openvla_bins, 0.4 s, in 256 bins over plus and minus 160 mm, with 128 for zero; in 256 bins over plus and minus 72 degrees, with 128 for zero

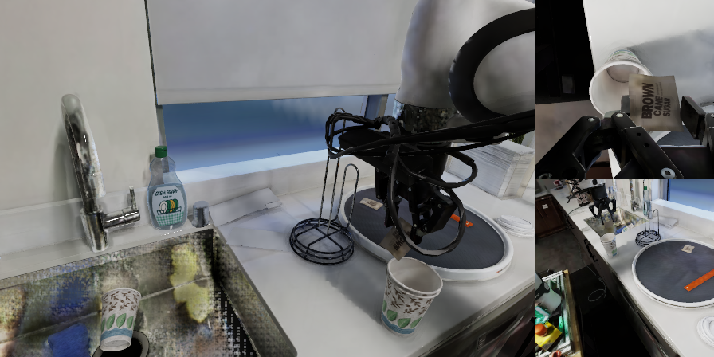R 225 86 497, 4 88 47, -38 -42 83, 47. Camera 477, 5 -90 -42

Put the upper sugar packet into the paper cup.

128 128 129 128 128 128 22
